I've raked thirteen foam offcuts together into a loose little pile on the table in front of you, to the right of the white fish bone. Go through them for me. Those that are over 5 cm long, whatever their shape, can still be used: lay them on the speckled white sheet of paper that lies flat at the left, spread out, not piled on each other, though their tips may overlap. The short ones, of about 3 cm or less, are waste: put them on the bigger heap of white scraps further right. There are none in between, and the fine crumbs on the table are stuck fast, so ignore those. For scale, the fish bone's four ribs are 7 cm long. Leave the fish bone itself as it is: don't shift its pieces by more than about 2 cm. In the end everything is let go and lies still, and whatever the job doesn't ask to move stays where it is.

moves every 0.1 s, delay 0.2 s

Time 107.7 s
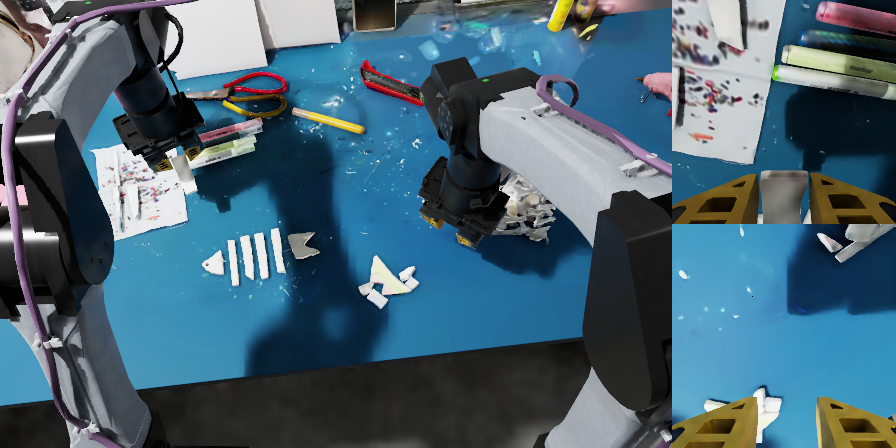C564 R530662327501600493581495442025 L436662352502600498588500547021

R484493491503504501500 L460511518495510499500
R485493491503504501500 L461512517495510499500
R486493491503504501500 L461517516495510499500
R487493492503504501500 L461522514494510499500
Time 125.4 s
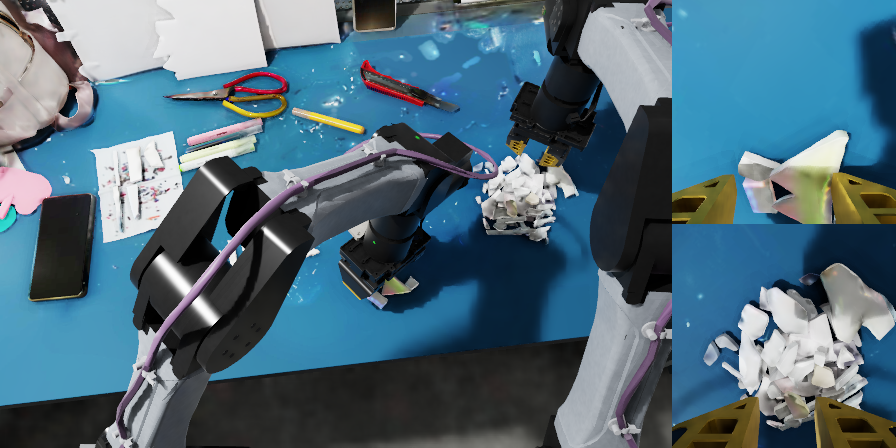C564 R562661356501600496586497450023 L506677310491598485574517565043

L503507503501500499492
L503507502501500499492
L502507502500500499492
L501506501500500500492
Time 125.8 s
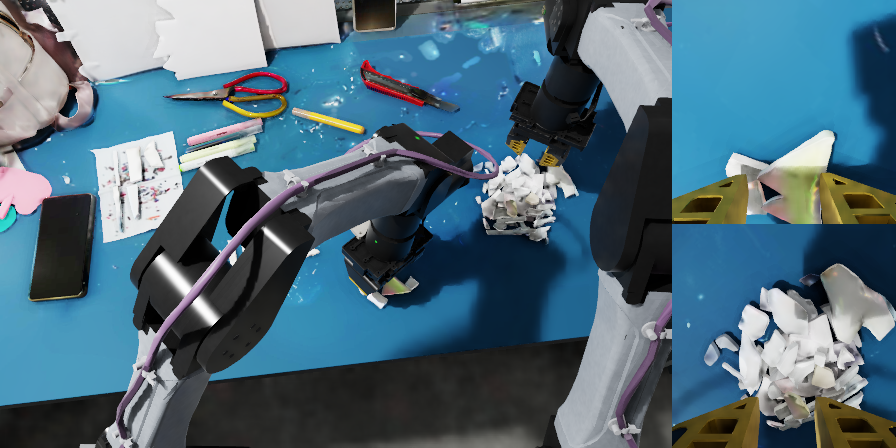C564 R562661356501600496586497450023 L508677311492599487574515566032

L500506500499500500492
L499506499499500501492
L498505497498500501492
L497505497498500502493
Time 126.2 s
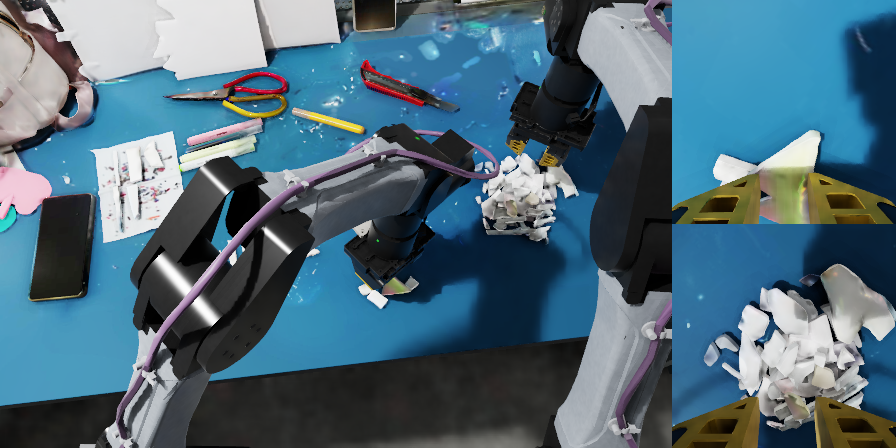C564 R562662356501600496586497450023 L509678312494599489574512566018

L496505496498500502494
L495505495497500503495
L494505494497500503495
L493505494497500503495
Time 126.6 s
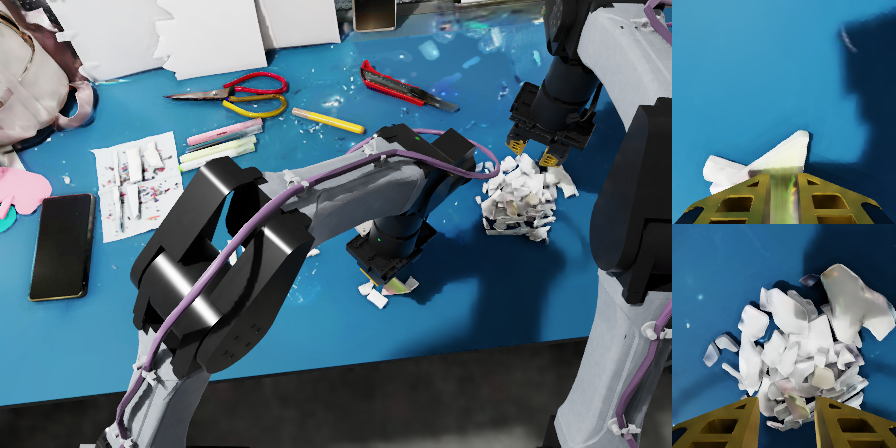C564 R562662356501600496586497450023 L510678313496599490574510566009

L493504493497500504500
L493504493497500504500
L493504494497500504500
L493504494497500504500
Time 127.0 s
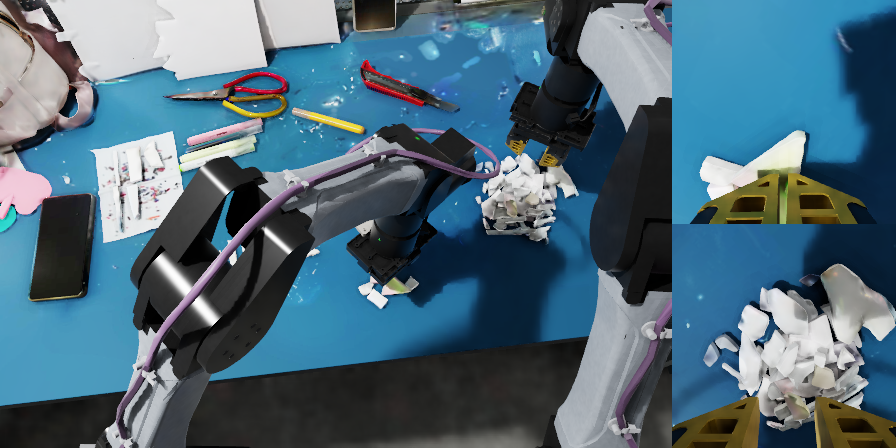C564 R562662356501600496586497450023 L510678313496599490574510566000

L493498493497500504500
L493491493497500504500
L493478494497499504500
L493465493497500504500
L493455494497500503500
L496447496
L496453496
L495461495
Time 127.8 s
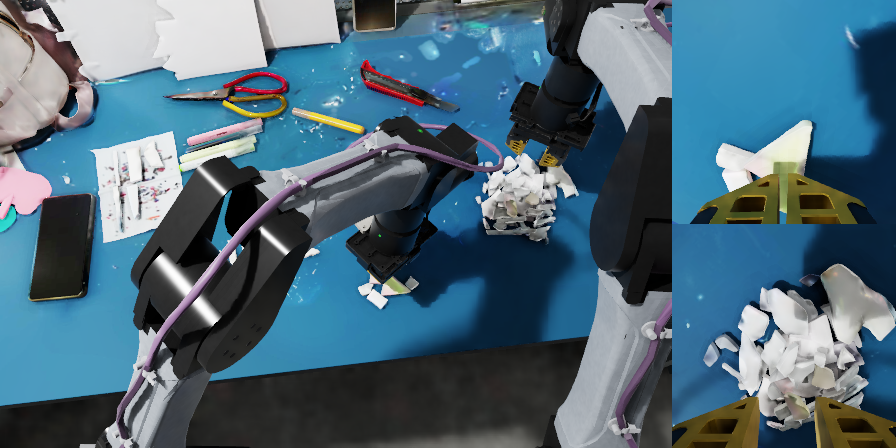C564 R562662356501600496586497450023 L509674312494599488574513566000

L494469494
L496470496
L497470497
L498472498
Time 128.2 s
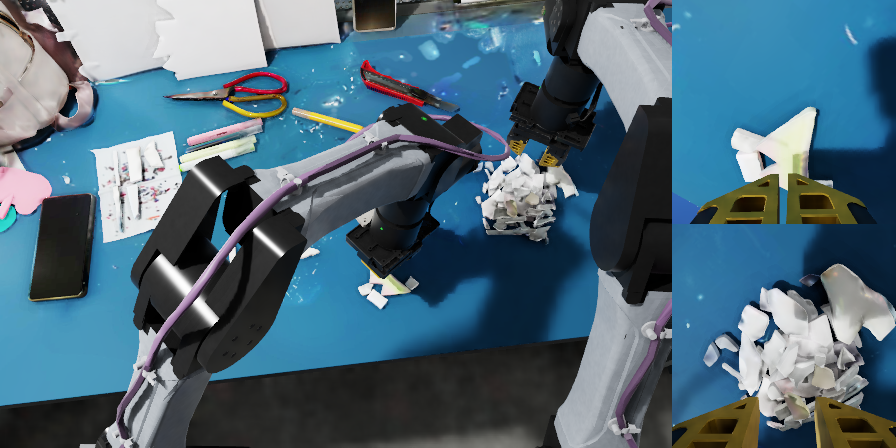C564 R562662356501600496586497450023 L509671312492599486574515566000

L498477498
L498485498
L499495499
L499501499
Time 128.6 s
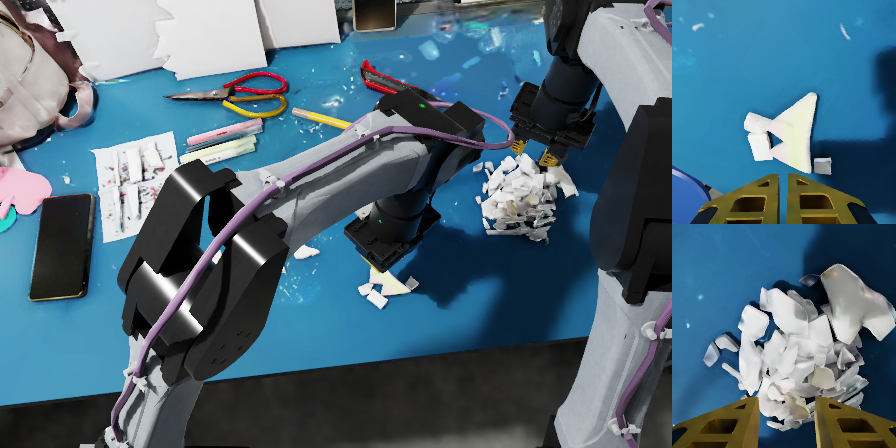C564 R562662356501600496586497450023 L509664312493599488574513566000

L500503500
L501503501
L501503501
L501503501
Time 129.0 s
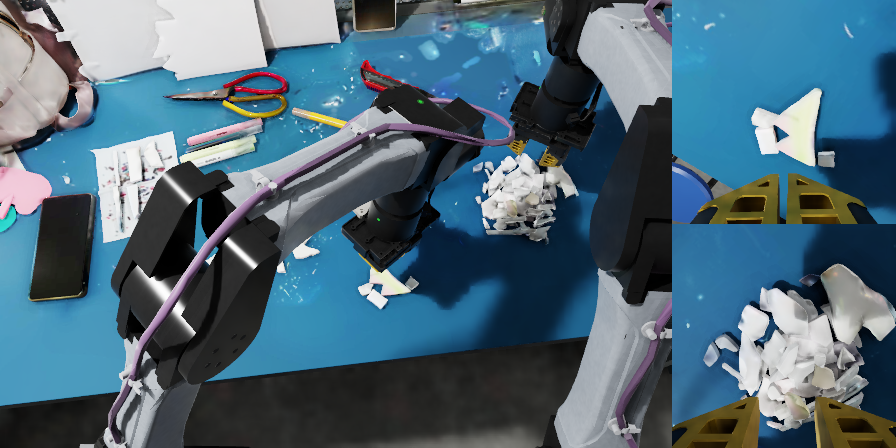C564 R562662356501600496586497450023 L508663311493599487574514566000

L501503501
L501503501
L501503501
L501503501
L501503501
L503503502500508500540
L506503502500516499540
L508503502500523498540
L508505502500527498540
L508507503500529498540
L508508505500530498522
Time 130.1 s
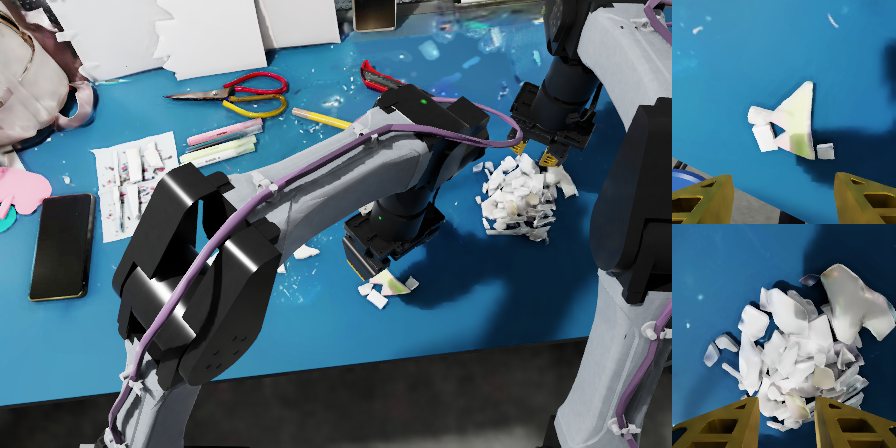C564 R562662356501600496586497450023 L509662311493599488582513557056

L509510507501531498505
L509512507501532498500
L508514507501532498500
L507515507502532498500
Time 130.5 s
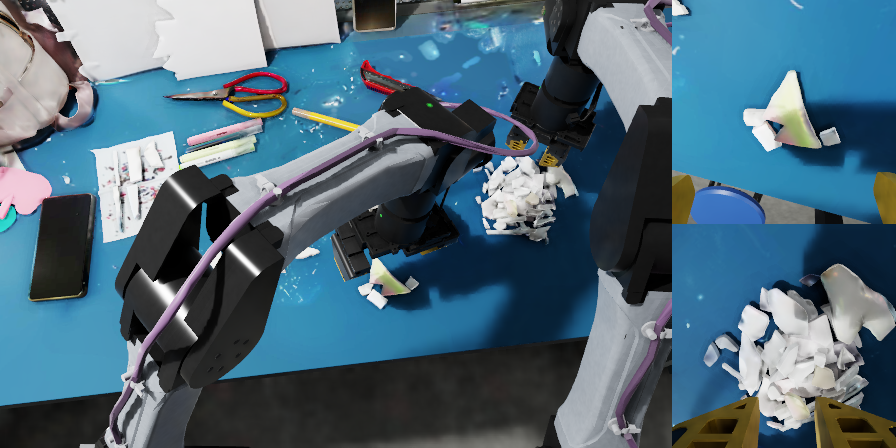C564 R562662356501600496586497450023 L509662311493599488592511536087

L505516507502531498500
L504518506502532498500
L501519504501532499500
L501518504501532499500
